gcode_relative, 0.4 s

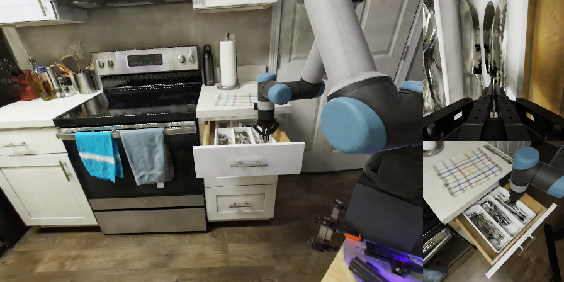R 507 -184 -119, -4 -4 -100, -69 -72 5, 3. Camera -9 607 355, 67 -58 -46, -67 -74 -6

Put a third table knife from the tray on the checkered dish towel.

G91 G1 X-1.8 Y-2.4 Z-5.3 A-0.9 B0.7 C-0.2 S0.5
